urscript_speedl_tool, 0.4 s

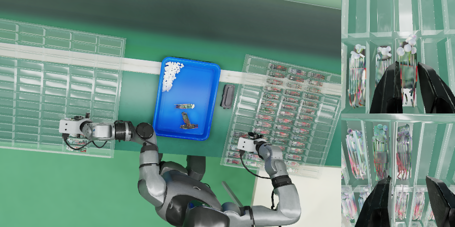R 443 934 -278, -6 100 7, 14 -6 99, 38. L -280 954 -189, -61 79 8, 17 2 99, 19. Camera 991, 11 98 -17, 99 -11 0

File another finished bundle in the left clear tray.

speedl(in_tool([0.000, 0.000, 0.000, 0.00, 0.00, 0.00]), a=5) # right
rq_move(133) # right
speedl(in_tool([-0.001, -0.001, 0.001, 0.00, 0.00, 0.00]), a=5) # left
rq_move(255) # left
